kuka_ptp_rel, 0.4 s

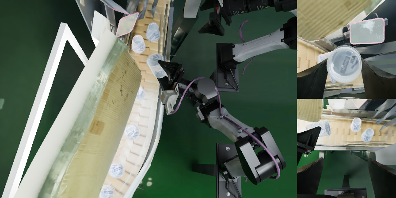R joints 1 51 94 -76 3 2, 178 -230 371, 84 -4 -54, -5 -100 0, 75. L joints -59 92 39 53 -38 -59, 301 -121 200, 93 -36 0, -19 -48 86, 53. Camera 320 206 1098, 1 -23 -97, -100 -5 0

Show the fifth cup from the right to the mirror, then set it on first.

R: GRIP(76.1)
L: PTP_REL {A1 -2.61, A2 21.62, A3 26.23, A4 0.09, A5 -14.83, A6 -8.96}
L: GRIP(30.1)
